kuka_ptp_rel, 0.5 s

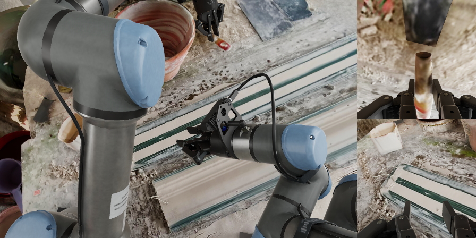R joints -26 -87 -156 22 97 9, 271 19 144, 21 72 -66, 86 -45 -22, 42. L joints -100 -138 -64 -79 72 -62, 683 -36 49, -21 -27 -94, 79 -61 0, 25. Camera 74 -18 767, 37 9 -93, 10 -99 -6

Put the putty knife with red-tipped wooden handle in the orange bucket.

R: GRIP(42.1)
L: PTP_REL {A1 -3.66, A2 6.96, A3 -0.53, A4 6.96, A5 5.14, A6 2.50}
L: GRIP(0.0)
